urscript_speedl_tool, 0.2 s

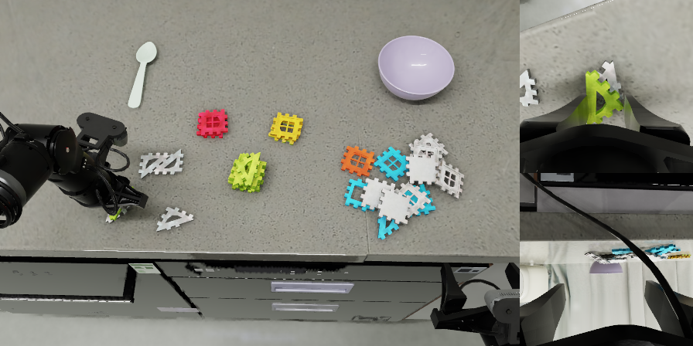R 294 649 159, -8 38 92, -100 -3 -7, 85. L -265 682 299, 11 98 15, -94 6 32, 35. Camera 715, -3 89 45, 100 3 0

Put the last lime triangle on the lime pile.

speedl(in_tool([0.000, 0.000, 0.000, 0.00, 0.00, 0.00]), a=5) # right
rq_move(0) # right
speedl(in_tool([-0.002, -0.001, -0.005, 0.00, 0.00, 0.00]), a=5) # left
rq_move(255) # left
